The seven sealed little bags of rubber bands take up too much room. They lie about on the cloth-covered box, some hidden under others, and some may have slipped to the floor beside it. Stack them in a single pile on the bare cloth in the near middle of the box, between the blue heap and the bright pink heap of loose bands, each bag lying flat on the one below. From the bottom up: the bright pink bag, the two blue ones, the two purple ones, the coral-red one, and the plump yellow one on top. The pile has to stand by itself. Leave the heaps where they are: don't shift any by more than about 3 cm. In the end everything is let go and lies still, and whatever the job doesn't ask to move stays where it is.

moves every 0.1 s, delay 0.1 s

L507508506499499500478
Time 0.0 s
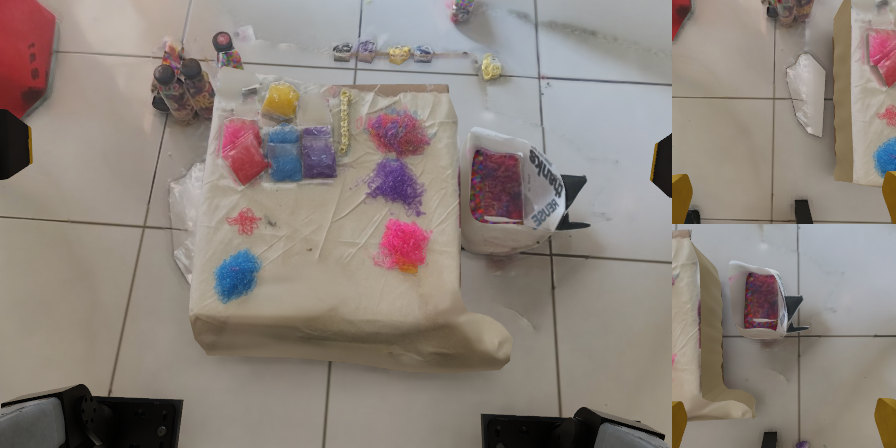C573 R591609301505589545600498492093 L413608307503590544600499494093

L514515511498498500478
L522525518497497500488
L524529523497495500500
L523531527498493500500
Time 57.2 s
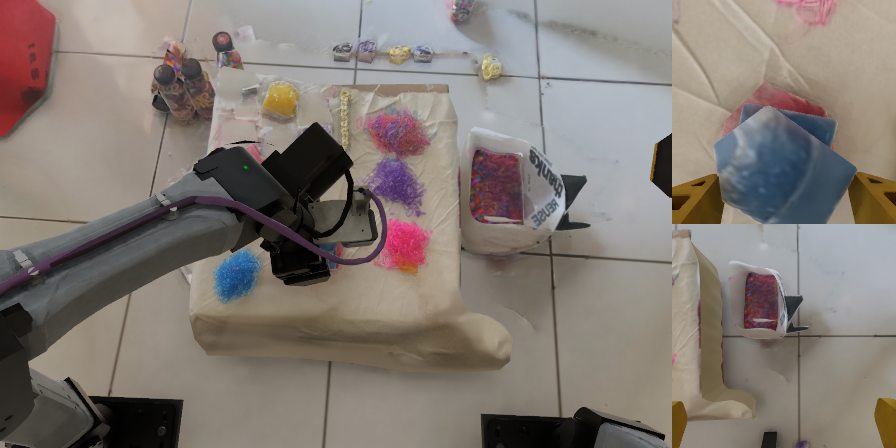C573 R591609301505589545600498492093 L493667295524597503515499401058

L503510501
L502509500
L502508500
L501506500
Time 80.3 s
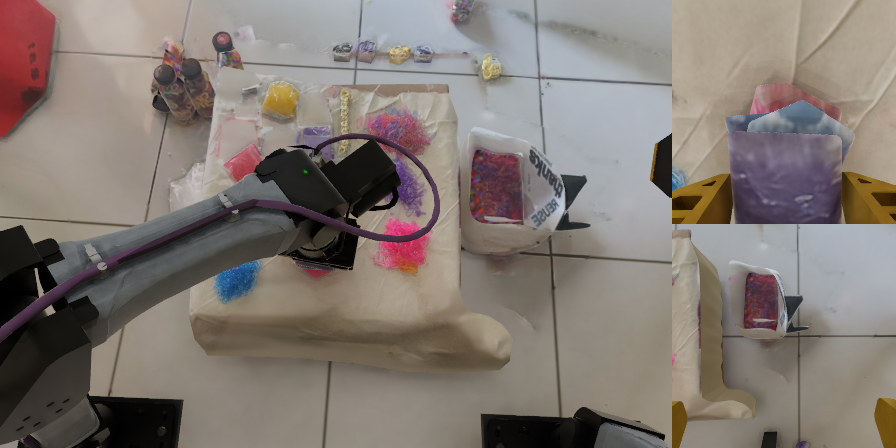C573 R591609301505589545600498492093 L495668296501599511598502479050

L503497506
L503496506
L503496506
L503496506
L503496506
L503496506
L503496506
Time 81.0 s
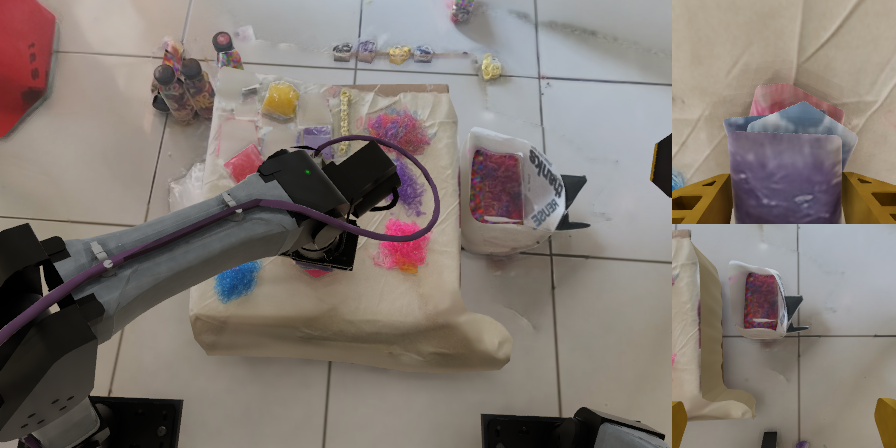C573 R591609301505589545600498492093 L495669296500599511598502479050

L503496505
L502496503
L501497501
hold
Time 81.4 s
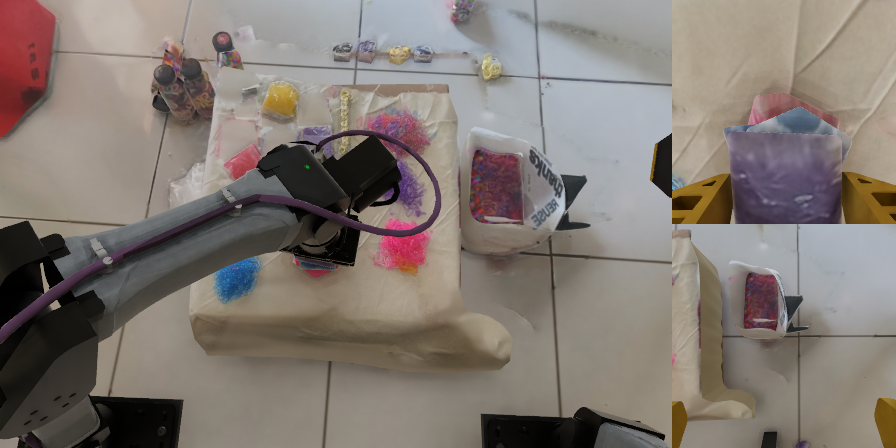C573 R591609301505589545600498492093 L496668297501599512598501479050

hold
hold
L500499500501500500520
L500499500501500500520
L500499500500500500513
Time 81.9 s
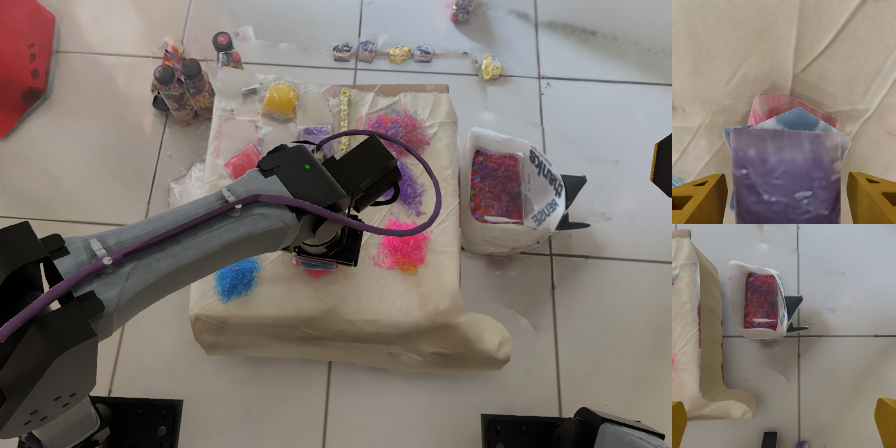C573 R591609301505589545600498492093 L496668297501599512598501479063

hold
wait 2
L500489500
L500478500
L499470503501507500500
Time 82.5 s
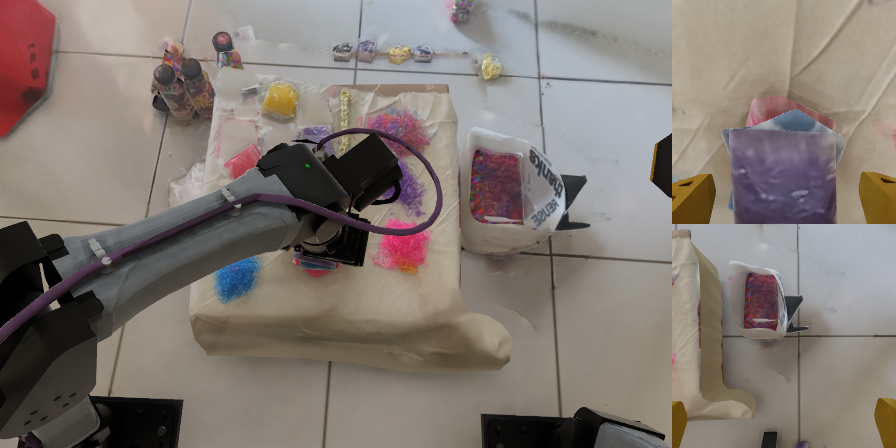C573 R591609301505589545600498492093 L497666299504599513598499479069

L494468503500514501500
L488474509500520502500
L486479515500524502500
L487485520500527501500
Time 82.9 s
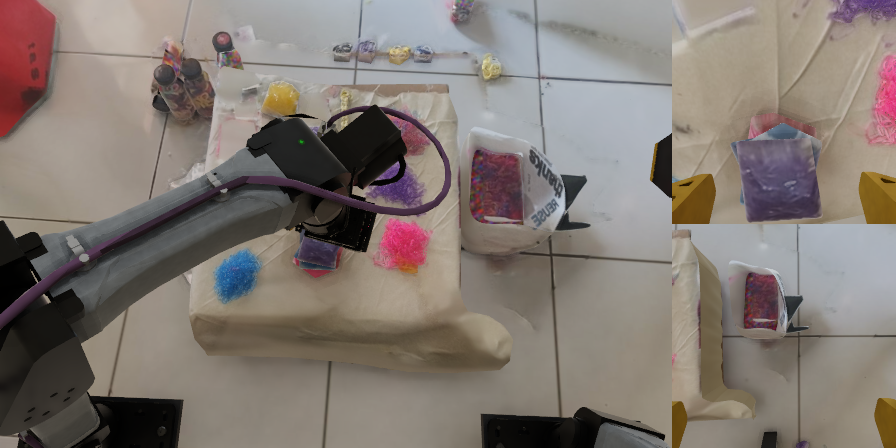C573 R591609301505589545600498492093 L498660303506599515595499468069

L489490522500529500500
L492497521500530500500
L493504521499530501500
L495508521499530501500
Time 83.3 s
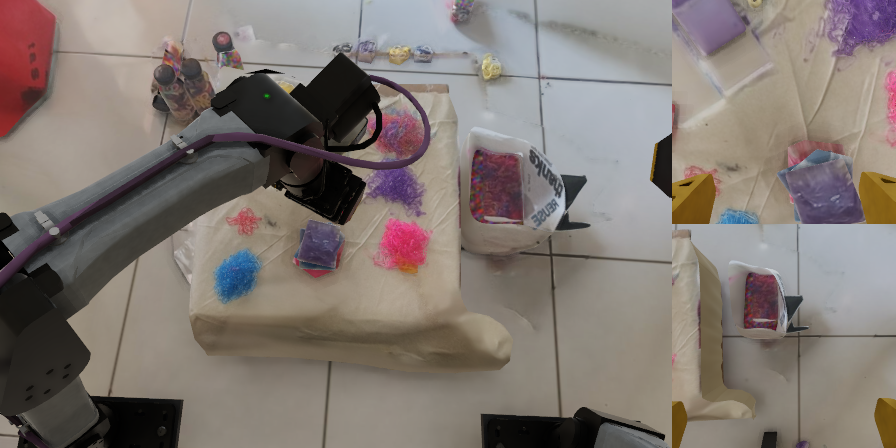C573 R591609301505589545600498492093 L495655313512598516584499446069

L497507523499531500500
L498506524500531499500
L498505524500531499500
L498507522499531499500
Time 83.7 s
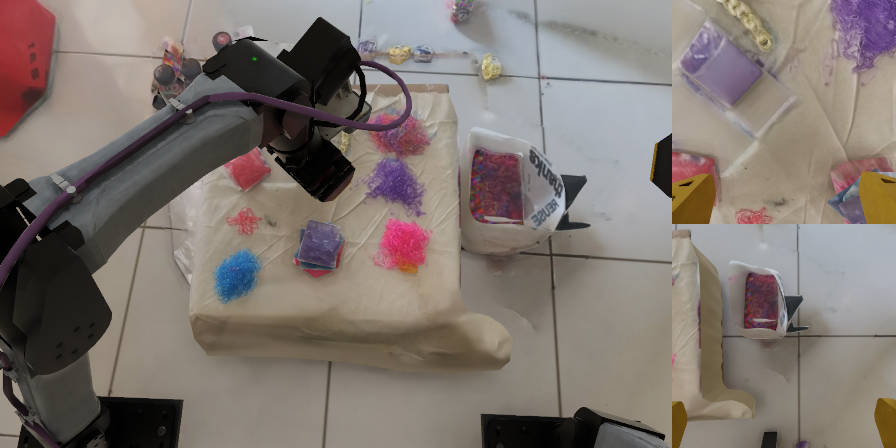C573 R591609301505589545600498492093 L493658324517598514564500423069

L498508521499531499500
L497510519498531499500
L497511516498530499500
L498508506497523500500
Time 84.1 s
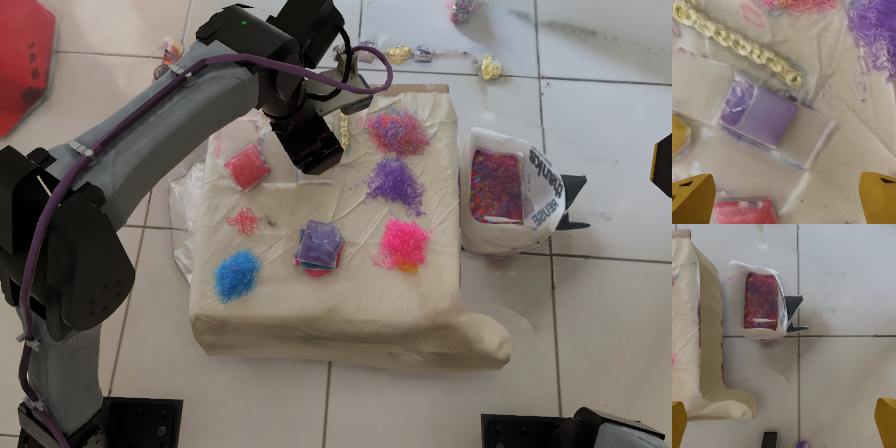C573 R591609301505589545600498492093 L493659334521597512545502410069

L499510502496521500500
L500510500496519500500
L501512501496518499500
L498512499496514500500
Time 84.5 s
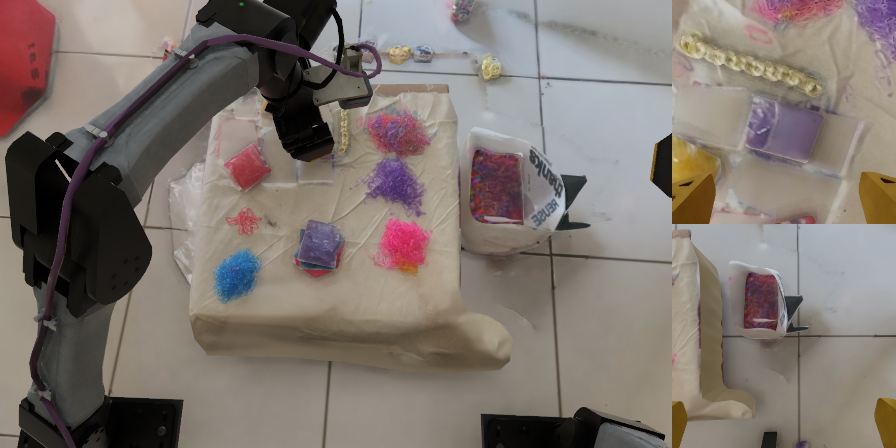C573 R591609301505589545600498492093 L492662340524597510524504403069

L499512495495510500500
L501511493495506500500
L502511492495504499500
L502513492495503499500
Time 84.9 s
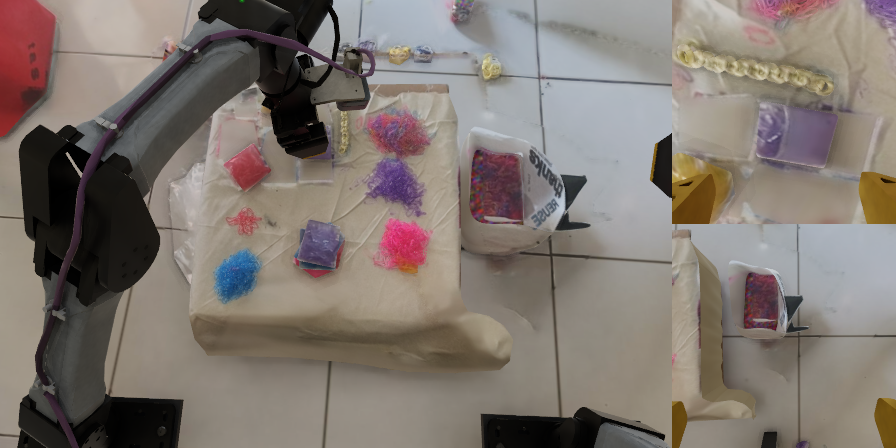C573 R591609301505589545600498492093 L492664341524597508517503402069

L502514493495502499500
L502514493495502500500
L501513493495501500500
L501510493496501500500
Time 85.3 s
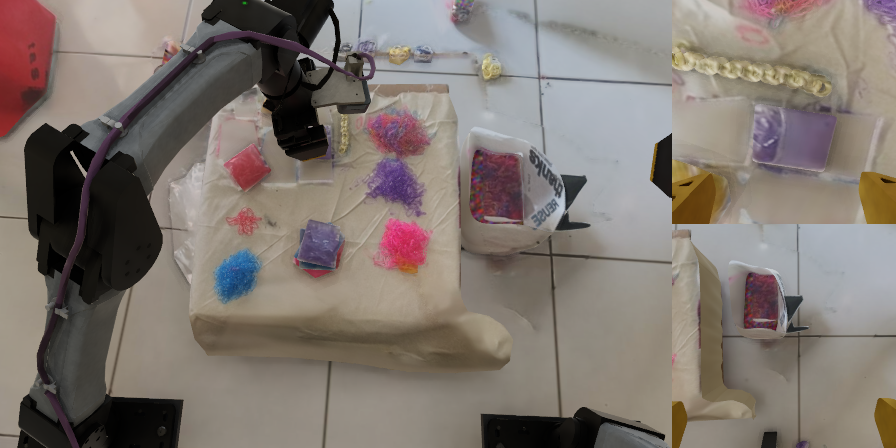C573 R591609301505589545600498492093 L492666341524597506516502401069

L502507494497501499500
L502506494497501499500
L501506493496501499500
L501506493496500499500
L501506493496500499500
L501506493496500499500
L501506493496500499500
L501506493496500499500
L501506493496500499500
L501506493497500500500
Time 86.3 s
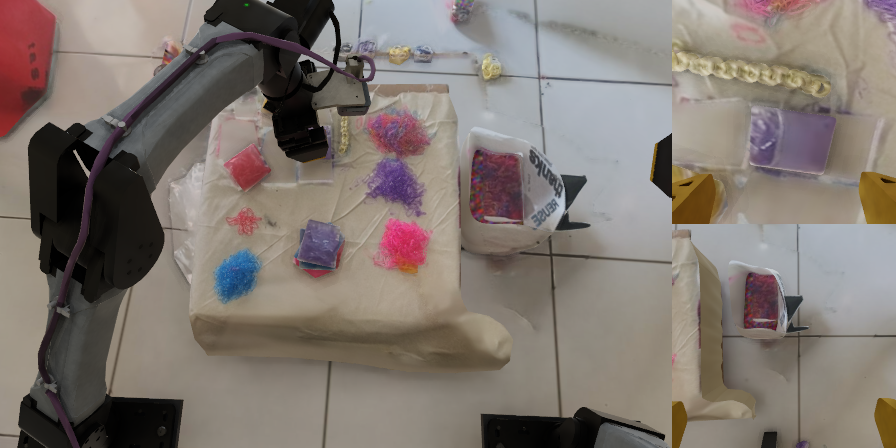C573 R591609301505589545600498492093 L492666340524597505515501401069

L500506494
L499506495
L500505496
L500505496
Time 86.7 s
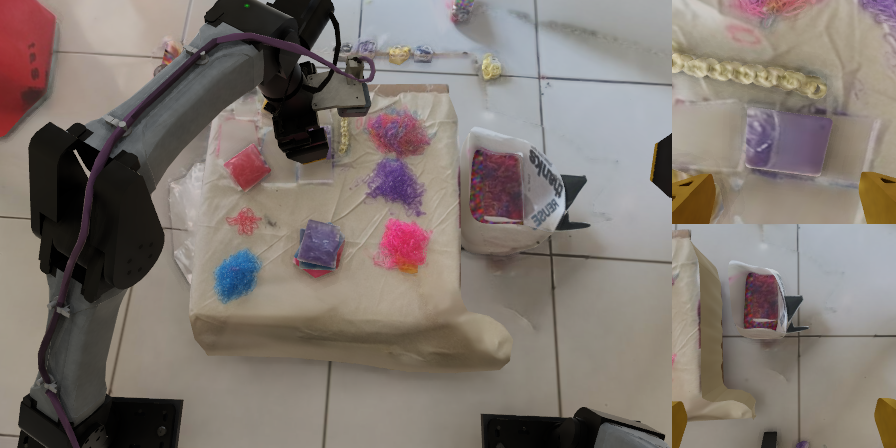C573 R591609301505589545600498492093 L492667340524597504515501401069

L500505496
L500505496
L500505496
L500505496
L500505496
L500505496
L500504496
L500505496
L500505496
L501512496498504500509
L502519496498508500509
L502522496497509501506
L503523498498507501500
L503519499499505500500
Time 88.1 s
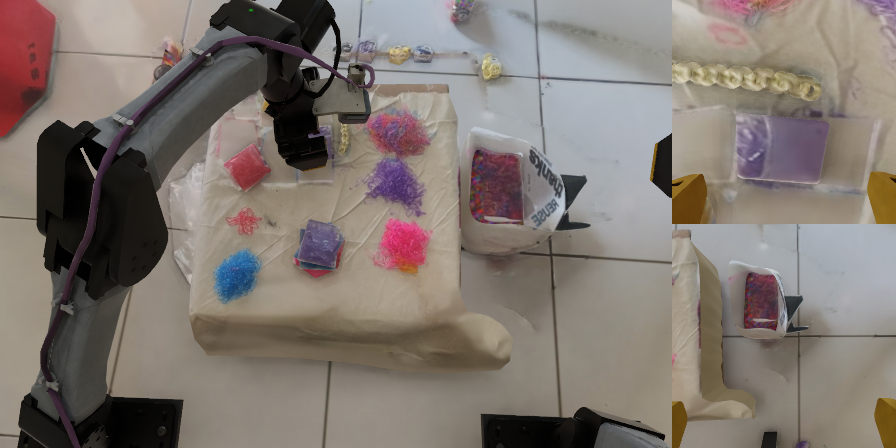C573 R591609301505589545600498492093 L492670339524597501510498401078

L504513501501503500500
L504509501
L503511501
L503514500
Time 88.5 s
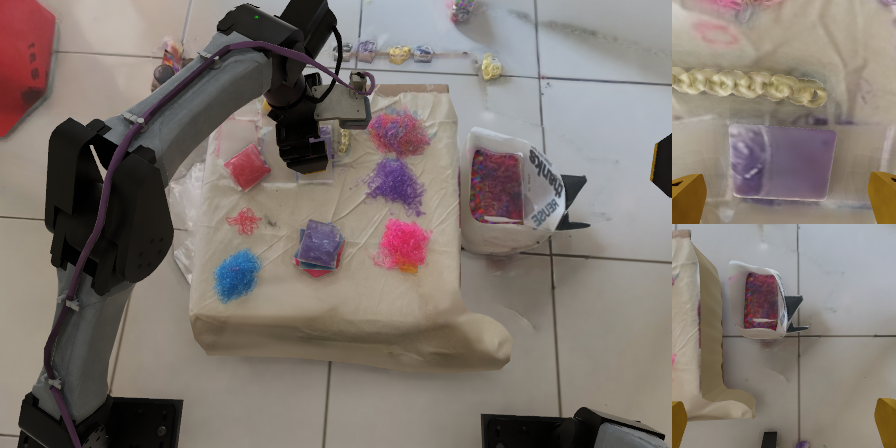C573 R591609301505589545600498492093 L493673340524597501508499400079

L503514499
L502514499
L502512499
L502509498
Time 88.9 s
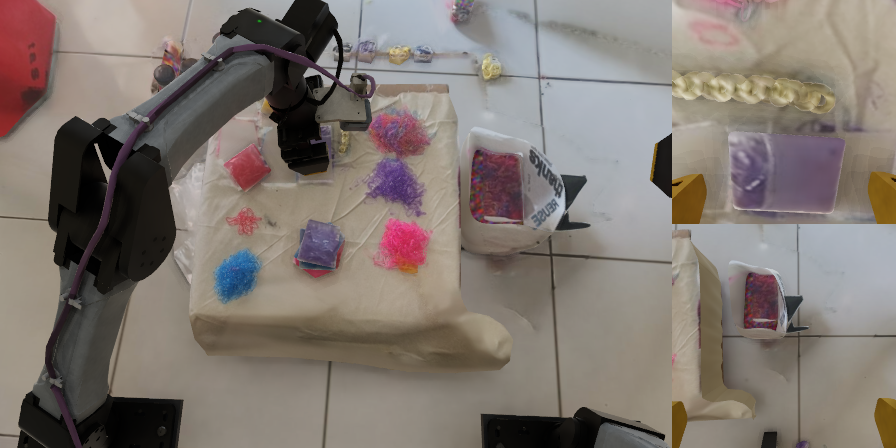C573 R591609301505589545600498492093 L493675340524597501508499400079

L502508498
L502507498
L502507498
L502507498
L502506498
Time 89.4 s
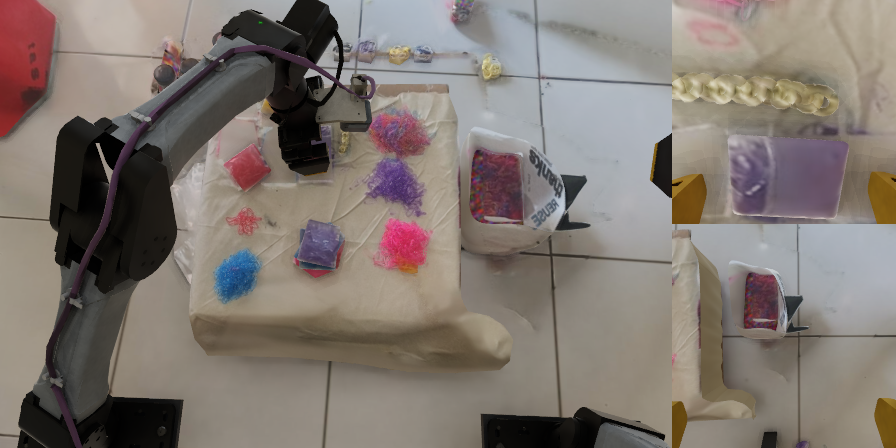C573 R591609301505589545600498492093 L493676340524597501508499400079

L502506498
L502506498
L501505498
L501505498
L501505497
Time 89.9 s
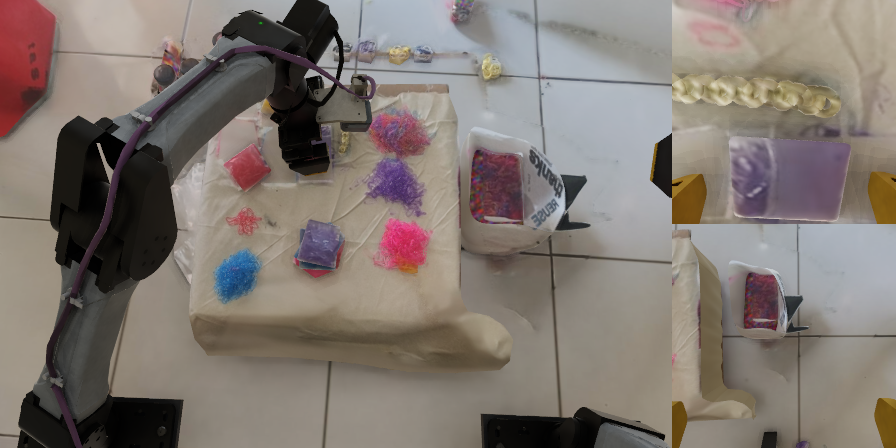C573 R591609301505589545600498492093 L493677340524597501508499400079

L501505497
L501505497
L501505498
L501505498
L500504498
L500504498
L500503498
L501502499
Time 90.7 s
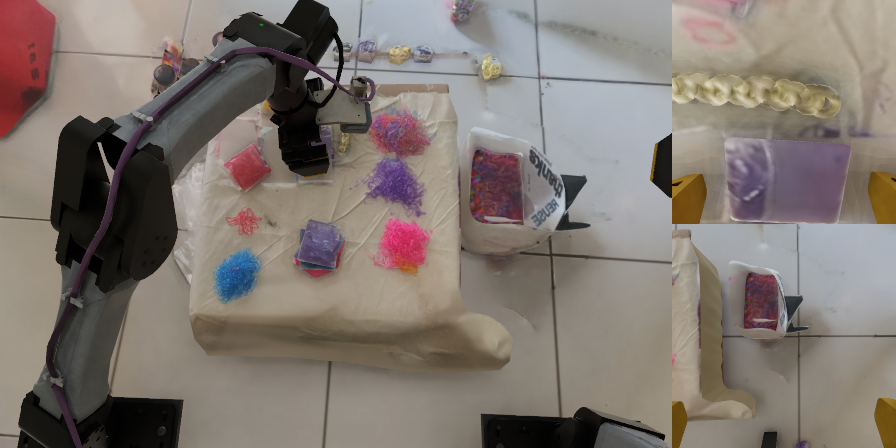C573 R591609301505589545600498492093 L493677340524597500508499400079

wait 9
L500500500500500500495
L500500500500500500495
L500500500500500500494
L500500500500500500494
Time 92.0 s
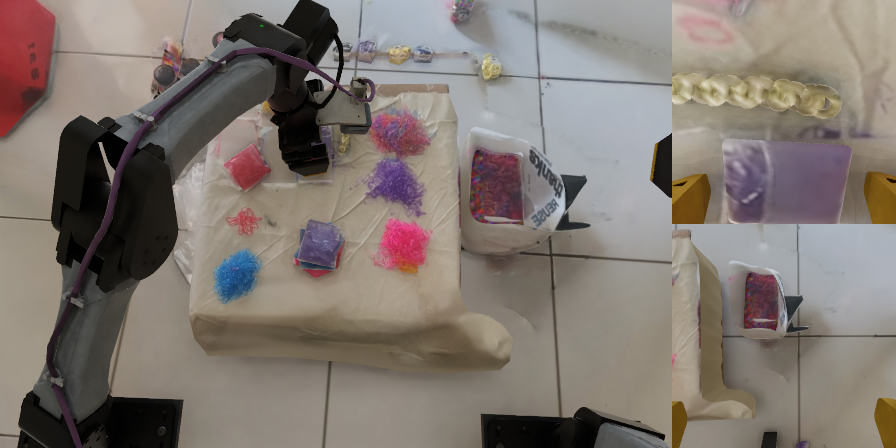C573 R591609301505589545600498492093 L493678340524597500507498400073

L500500500500500500494
L500500500500500500494
L500500500500500500494
L500500500500500500494
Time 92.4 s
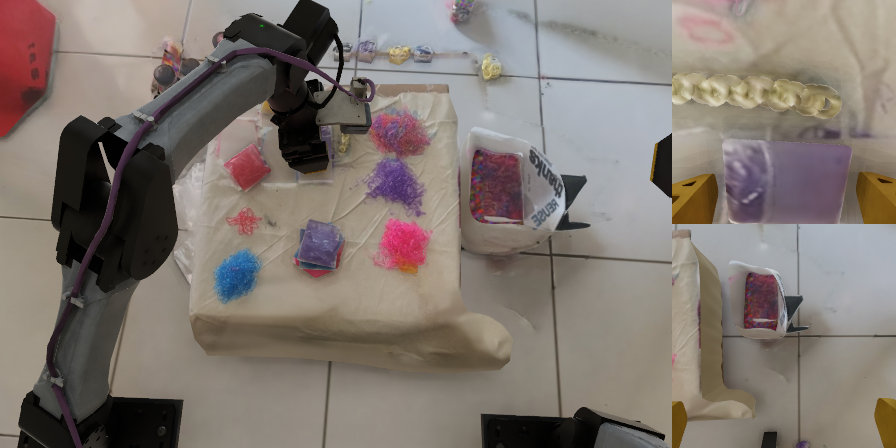C573 R591609301505589545600498492093 L493678340524597500507499400065

L500500499500500500494
L500500499500500500494
L500500499500500500494
L500500499500500500494
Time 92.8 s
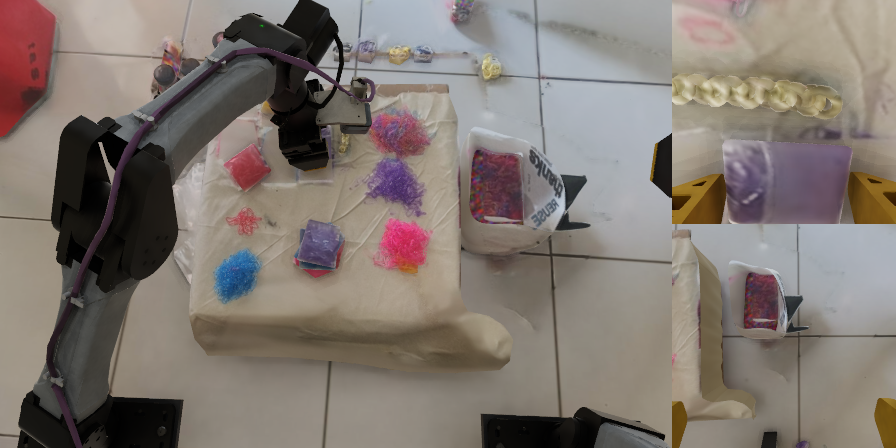C573 R591609301505589545600498492093 L493678340524597500507499400057

L500500499500500500494
L500500499500500500494
L500500499500500500494
L500500499500500500495
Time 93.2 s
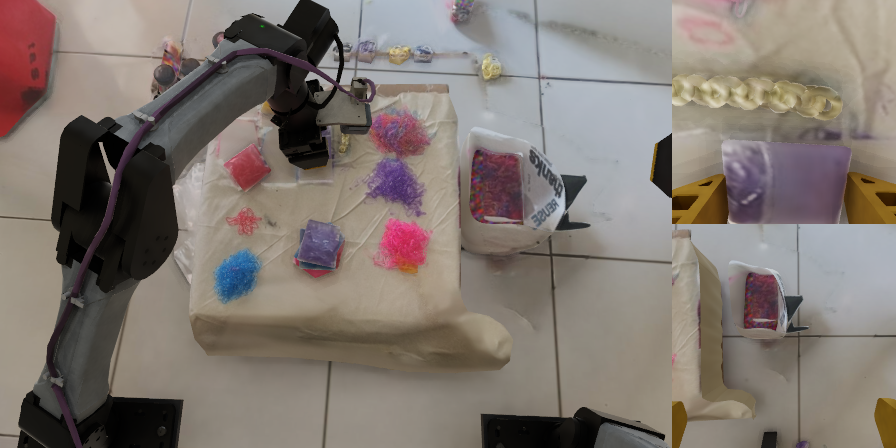C573 R591609301505589545600498492093 L493678340524597501507499400052

L499500499499500500495
L499489499499500500507
L500478499
L499458495500502500500
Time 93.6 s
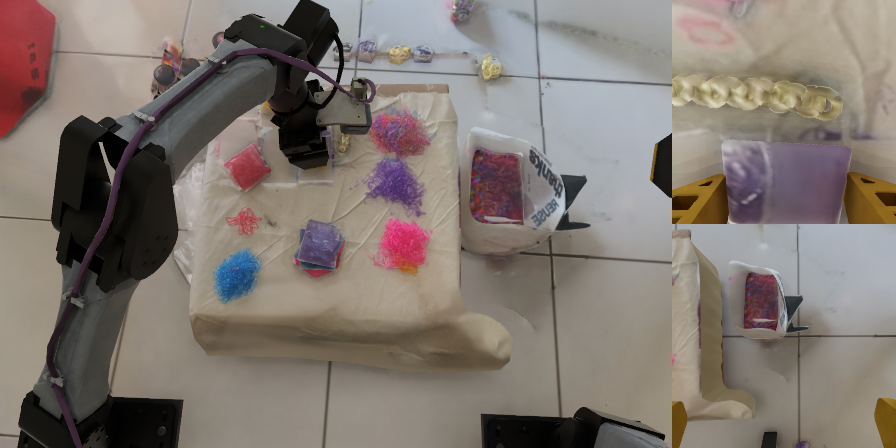C573 R591609301505589545600498492093 L493678340524597501507499400052

L498440489500505500500
L494435471499507500500
L491432455499508500500
L491441460499506500500
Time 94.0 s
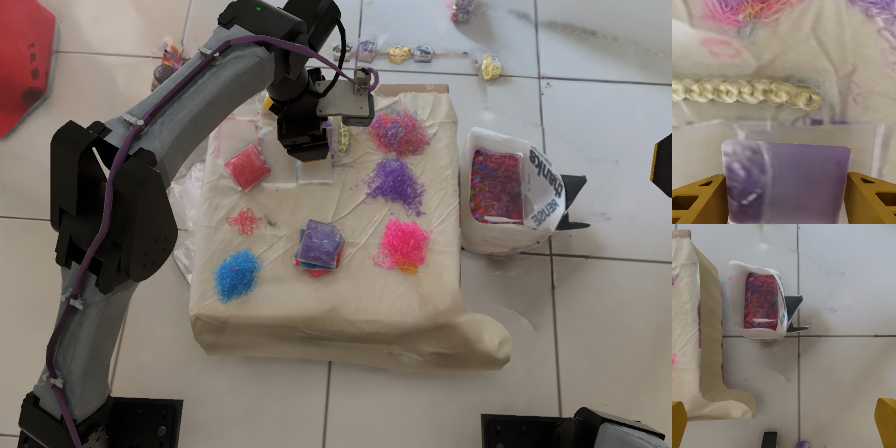C573 R591609301505589545600498492093 L493668336523597499502498400052

L491446460501505499500
L491456461501505498500
L488464454499505499500
L491461456501505498500
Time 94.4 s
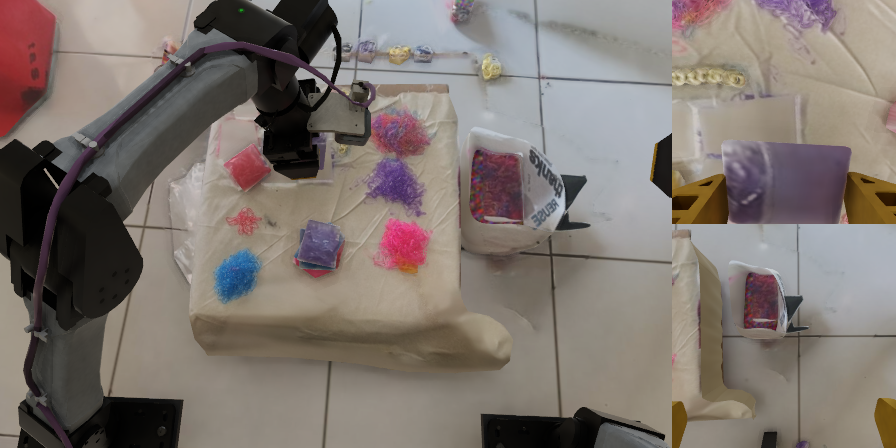C573 R591609301505589545600498492093 L490658324522598496497496400052

L494457457503505497500
L493457457503505496500
L493459457503505496500
L492461457502505497500
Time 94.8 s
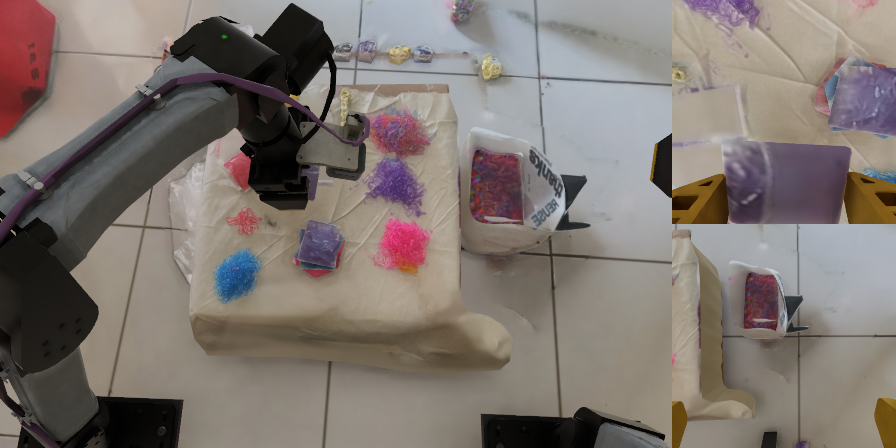C573 R591609301505589545600498492093 L488651311522597495491497400052

L492464456502505497500
L493471453501505498500
L493479451500505498500
L494483456500504499500
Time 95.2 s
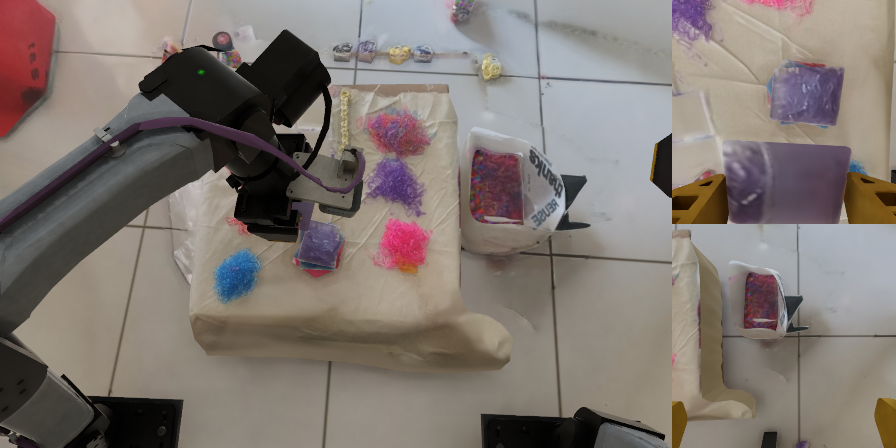C573 R591609301505589545600498492093 L488646298523597495482498402052

L498493472
L502499488501500497500
L503503498502499497500
L506501502503499496500
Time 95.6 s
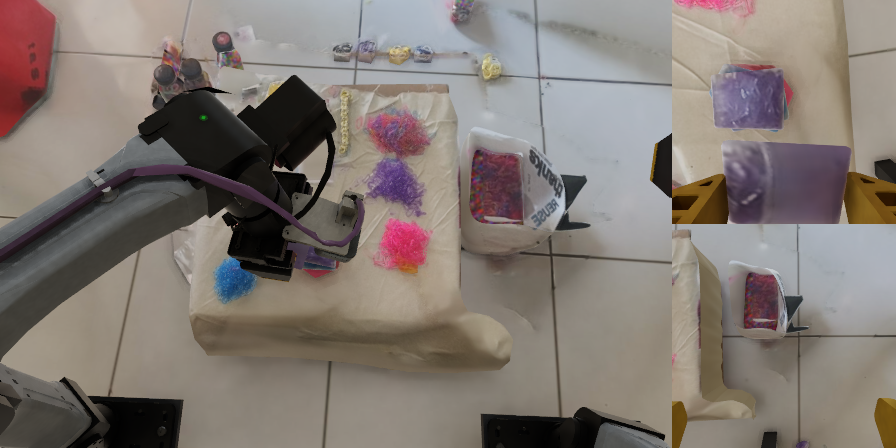C573 R591609301505589545600498492093 L486649290520598491478495403052

L507498503503499496500
L507497503502499496500
L505499504502498497500
L505501503501498498500
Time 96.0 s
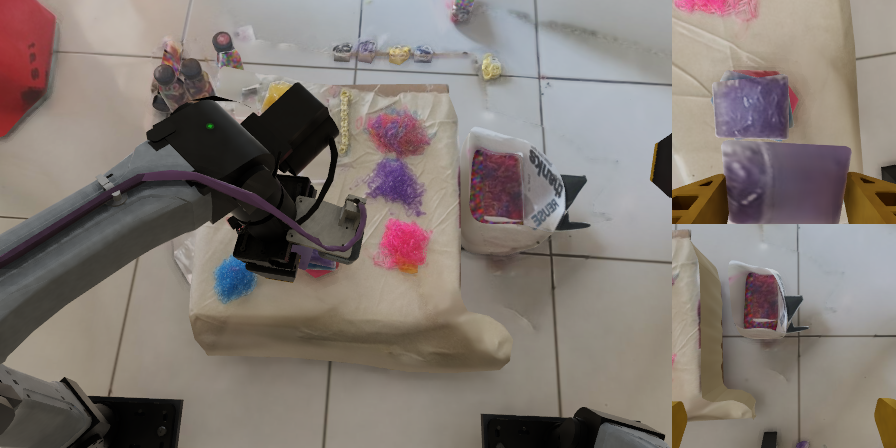C573 R591609301505589545600498492093 L488650291522597493478498403052

L504503503
L505503503
L503502503
L502500502
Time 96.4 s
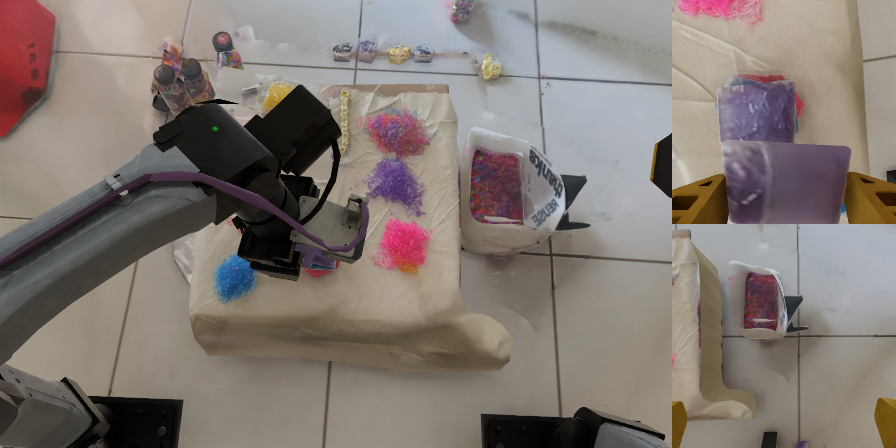C573 R591609301505589545600498492093 L489652291522597493477499403052

L502498501
L501497500
L501497500
L501497500
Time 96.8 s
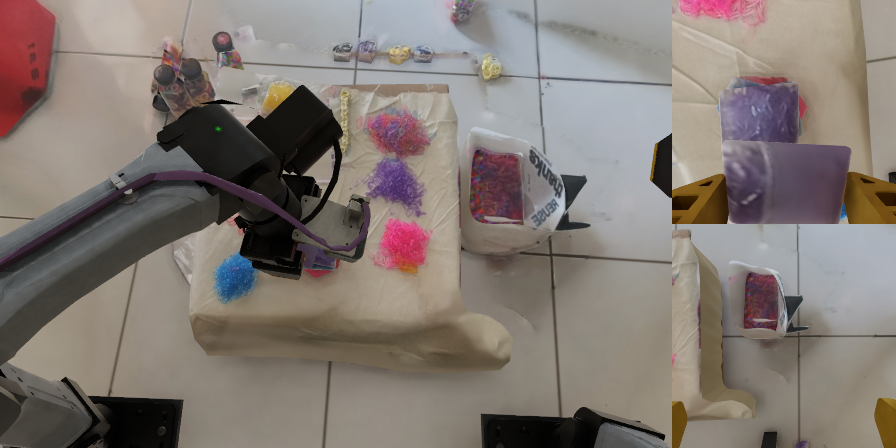C573 R591609301505589545600498492093 L489652292523597494477499403052

L501497500
L500497500
L500497500
L501497500
L501497500
L500497500
L500497500
L500497500
L500497500
L501497500
L501497500
L500497500
L501497500
L501497500
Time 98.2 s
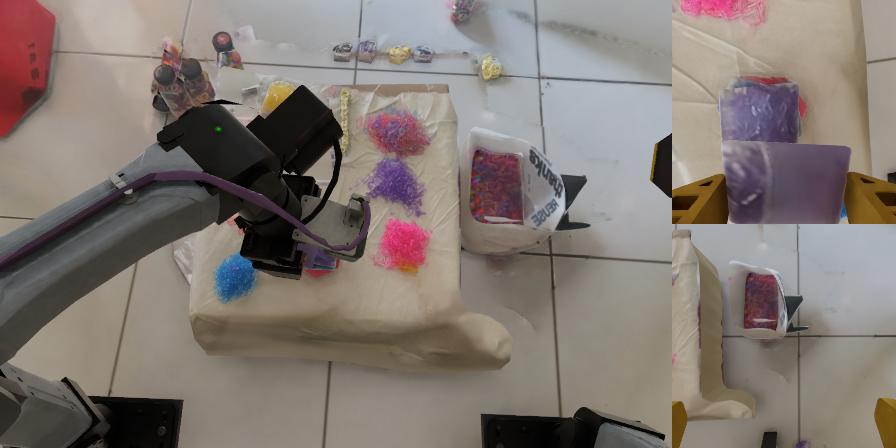C573 R591609301505589545600498492093 L489652292523597494478499402052

L501497500
L500497500
L500497500
L500497500
L500497500
L505508503
L509516506
L510520507
L510522507
L510518506
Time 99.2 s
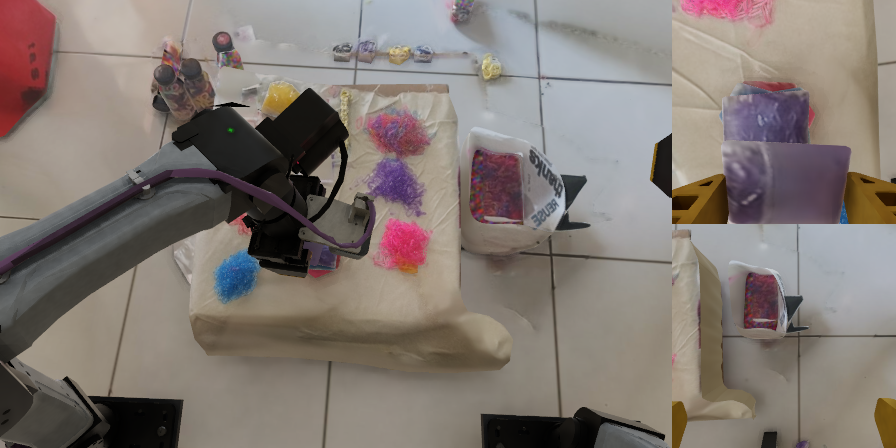C573 R591609301505589545600498492093 L491656293522597493479498402052

L509514506
L508512505
L506511503
L505511502
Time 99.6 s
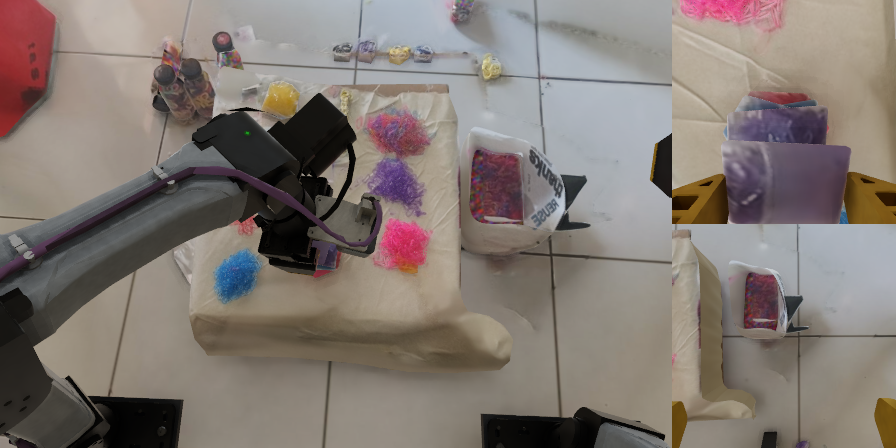C573 R591609301505589545600498492093 L493661295523597494479499402052

L505511502
L504510502
L504509502
L503509501
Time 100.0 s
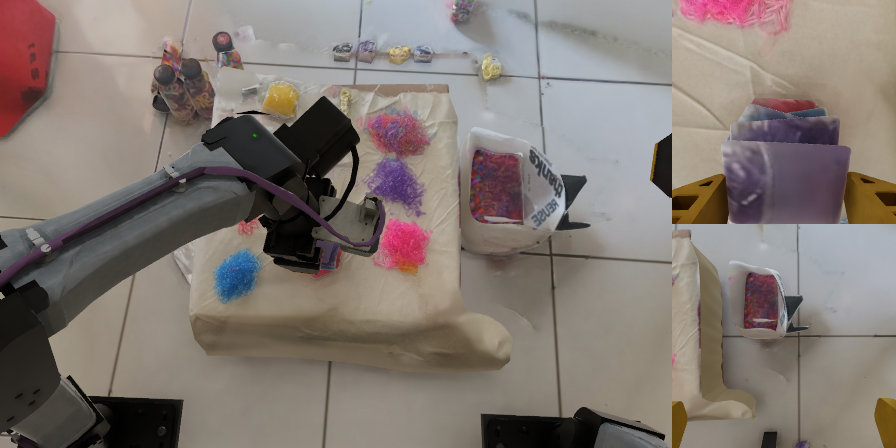C573 R591609301505589545600498492093 L494663296523597494479499402052

L502507500
L502505499
L501504499
L501503499
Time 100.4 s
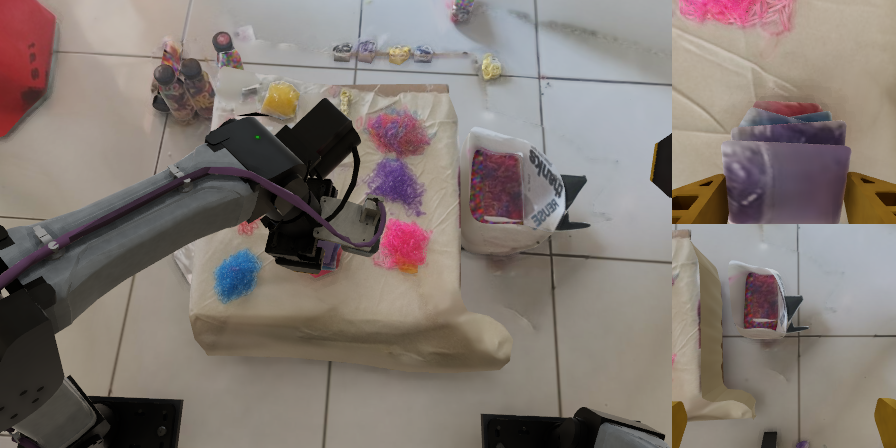C573 R591609301505589545600498492093 L495664296523597494479499402052

L501503499
L501504499
L501504499
L501503499
L501503499
L501504499
L501503499
L501504499
L501503499
L501503499
L501503499
L501503499
L501503499
L501503499
L500502499
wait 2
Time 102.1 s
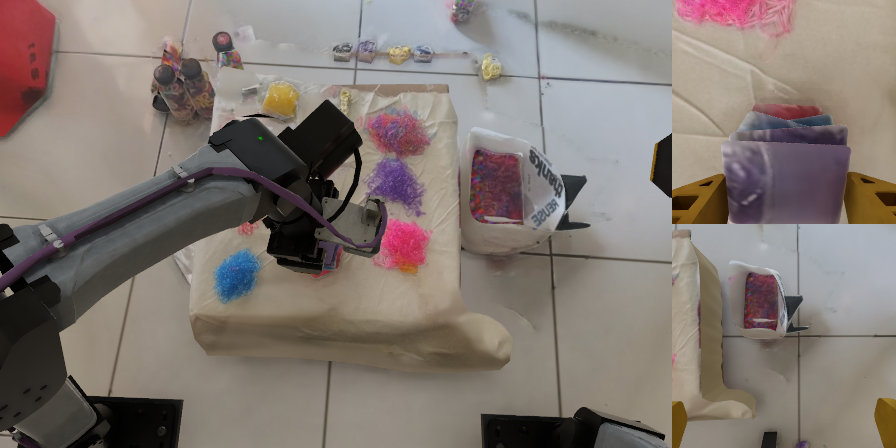C573 R591609301505589545600498492093 L495665296523597494479499402052

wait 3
L499500499
hold
hold
L499498500500500500520
L499498500500500500520
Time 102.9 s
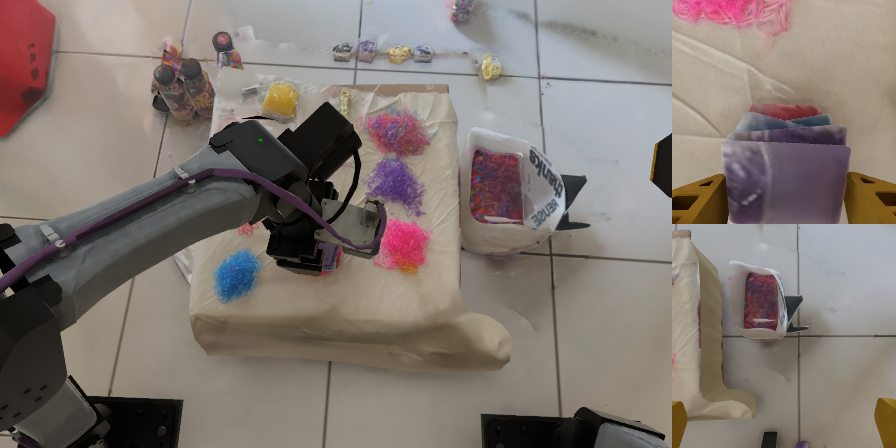C573 R591609301505589545600498492093 L495665296523597493479498402059

L499498500500500500512
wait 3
L500487500
L500476501
L495466506501493499509
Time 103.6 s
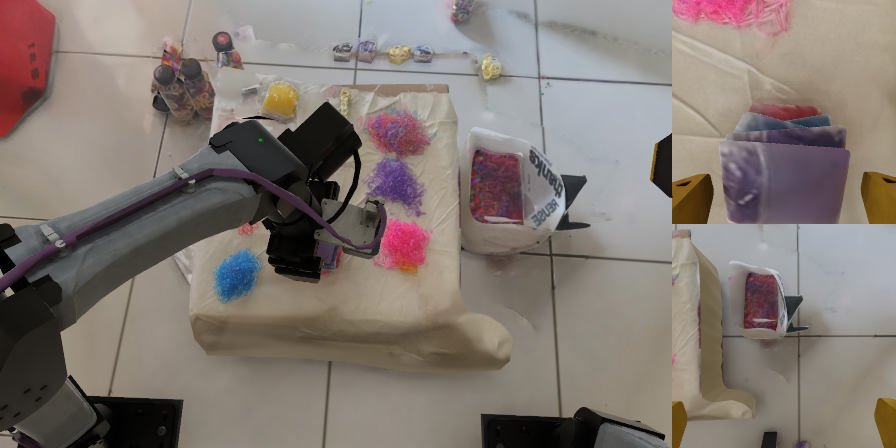C573 R591609301505589545600498492093 L495665296523597493479498402071

L489458512501486499509
L479464518501479499505
L469469526501475500500
L465478531501473500500
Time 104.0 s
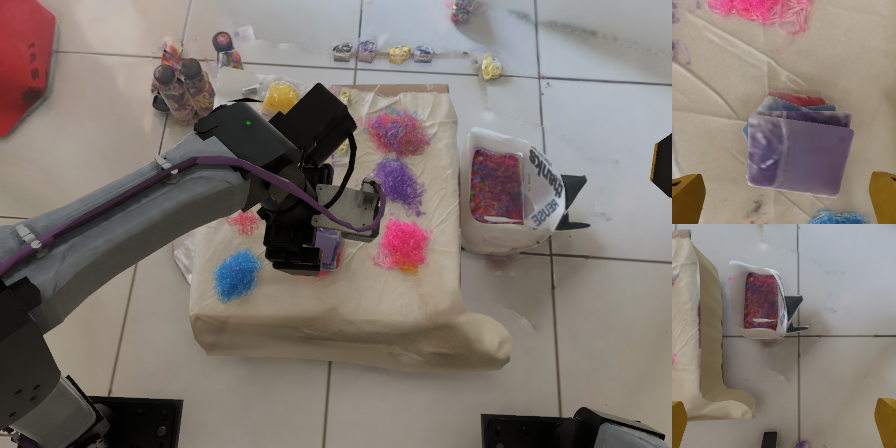C573 R591609301505589545600498492093 L492659300525597496494498400080

L464485532502473500500
L466489531503473500500
L466492531503473501500
L465495532504473501500
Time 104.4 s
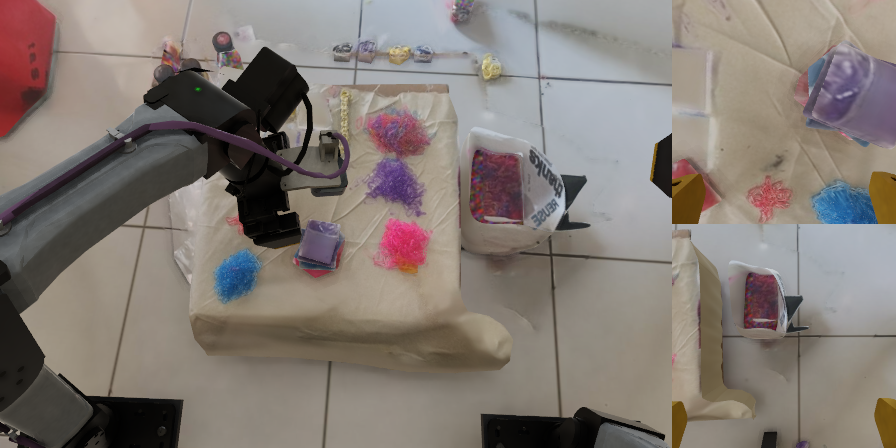C573 R591609301505589545600498492093 L482658309525597500521494402080

L465497534505473502500
L465500536505473502500
L468501535505475502500
L475502528505481502500
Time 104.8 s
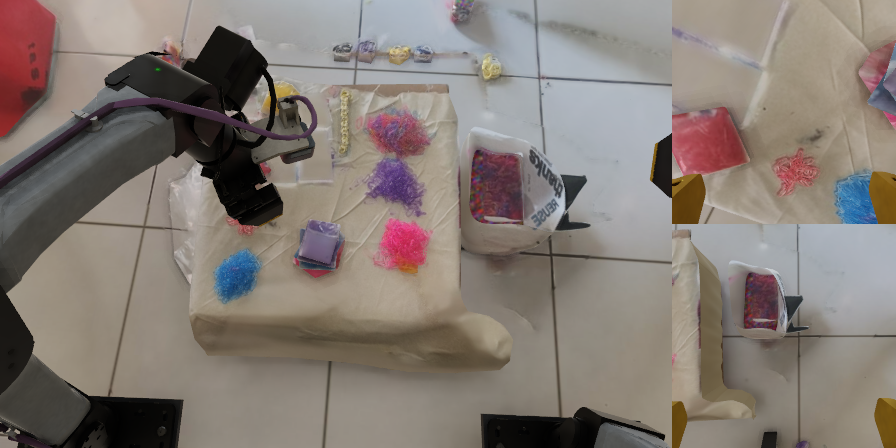C573 R591609301505589545600498492093 L474659317524597505543494410080

L480506525504483503500
L483510522504485503500
L483513521503485503500
L483514520502486504500
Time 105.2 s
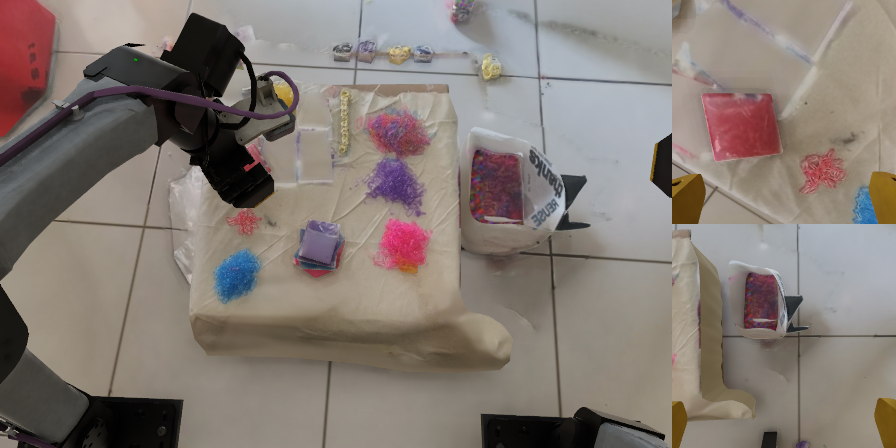C573 R591609301505589545600498492093 L469660323523597511557495418080

L486512518502489504500
L490511515503492504500
L492510513503495503500
L493511512503496503500
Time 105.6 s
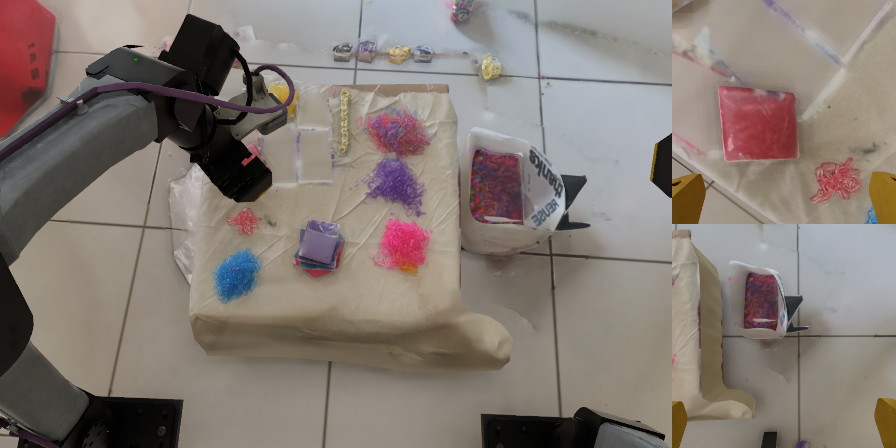C573 R591609301505589545600498492093 L468663325522597512563495423080

L493513511503497503500
L493515511502497504500
L493512511502497504500
L493508510503497503500
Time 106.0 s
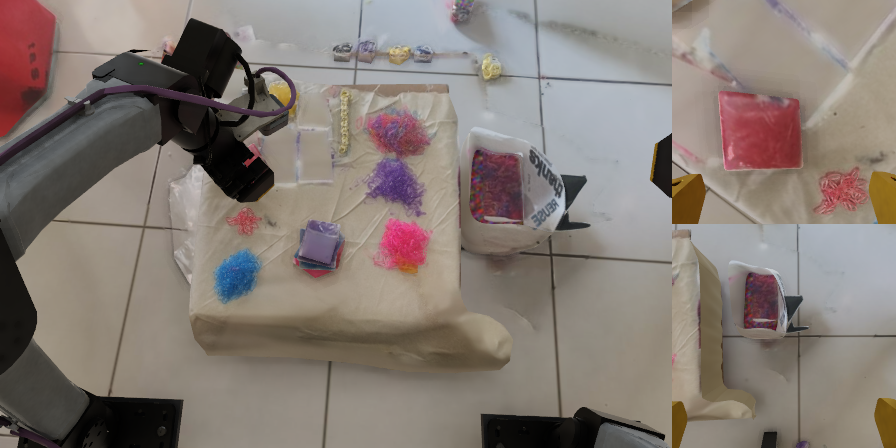C573 R591609301505589545600498492093 L468666326522597512564495423080

L492505510503497503500
L492503509503497503500
L492502509503497503500
L492502508503498503500
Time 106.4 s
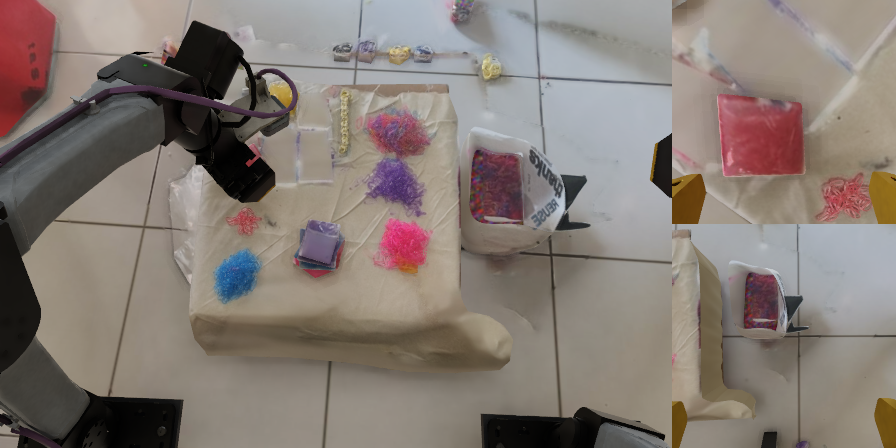C573 R591609301505589545600498492093 L468666326522597512564495423080

L492502508503498504500
L492502508503498504500
L492503508503498504500
L492503508503498503500
L492503508503498503500
L492503508503498503500
L492502508502498503500
L492502508502498504500
L492502508502498503500
L492502508503498503500
L492502507502498504500
L492502507502498504500
L492502508502498503500
L492502508502498503500
L492502507502498504500
L493502507502498504500
L493502507502498503500
L493502507503498503500
L493502507502498504500
L493502507502498504500
L494511510502499504500
L494518511502499504500
L495521512503499504500
